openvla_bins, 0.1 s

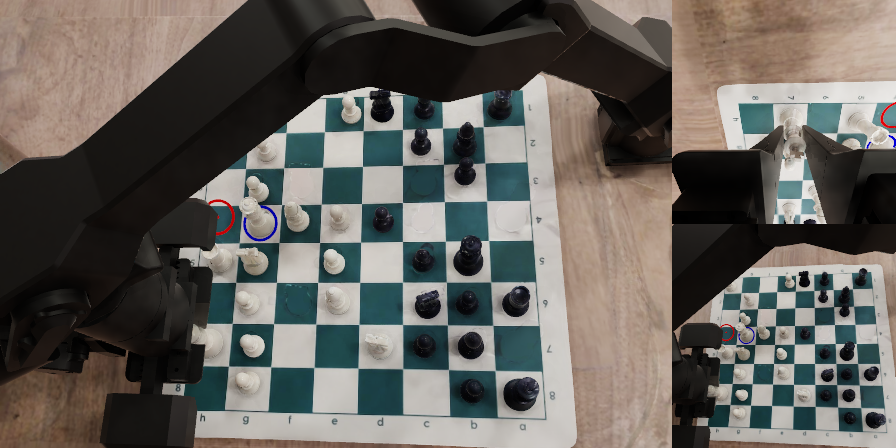R -118 96 554, 14 34 93, 4 -94 34, 15. Camera 575, -13 -34 -93

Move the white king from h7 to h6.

128 127 127 128 128 128 31
